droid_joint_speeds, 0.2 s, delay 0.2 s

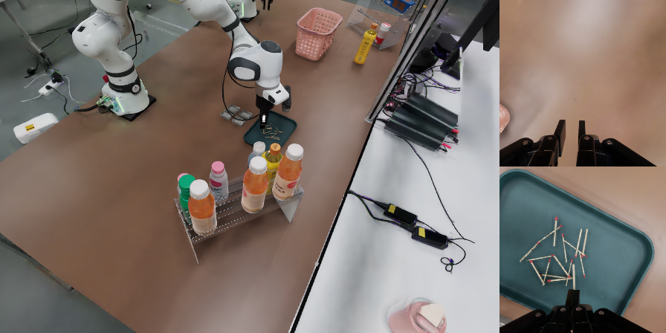R joints 8 28 6 -117 -6 146 -6, 584 -371 61, 2 0 -100, 43 -90 1, 1. L joints -58 -9 4 -129 0 125 2, 320 124 292, 4 -7 -100, -80 -60 1, 18. Camera 888 -1139 884, -24 54 -81, 87 49 6

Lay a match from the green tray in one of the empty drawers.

[0.04, -0.02, -0.03, -0.03, 0.06, 0.00, 0.22, 1.00, 0.00, 0.00, 0.00, 0.00, 0.00, 0.00, 0.00, 0.80]
